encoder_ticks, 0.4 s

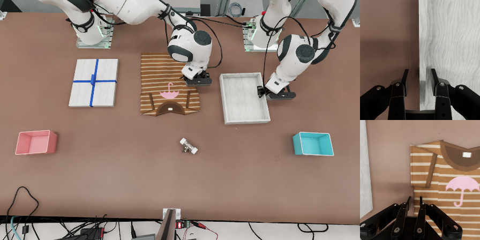R joints 43 51 25 -86 -26 131 73, 320 109 20, 0 0 -100, 7 -100 0, 29. L joints 8 9 -12 -158 6 166 -14, 387 483 27, 0 0 -100, 5 -100 0, 37. Camera 837 30 933, -31 0 -95, -2 100 0
2543,2623,2331,1072,1749,3540,2884,29,2134,2147,1914,256,2118,3941,1890,37

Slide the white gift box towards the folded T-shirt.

2543,2625,2330,1072,1749,3542,2882,30,2135,2145,1914,256,2119,3938,1892,36
